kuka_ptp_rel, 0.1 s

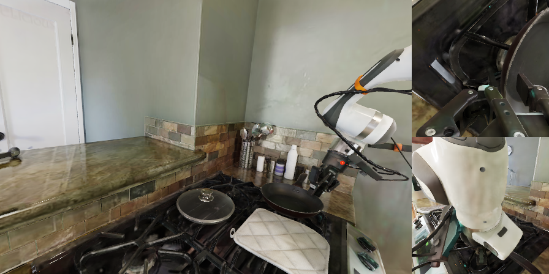R joints -19 -1 -36 -140 34 127 -44, 326 -306 106, 29 36 -88, 52 71 47, 31. Camera 289 409 407, 61 -77 -20, -77 -63 7

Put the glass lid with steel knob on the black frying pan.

PTP_REL {A1 0.34, A2 -2.59, A3 0.89, A4 0.13, A5 -3.20, A6 -0.50, A7 4.07}
GRIP(70.8)
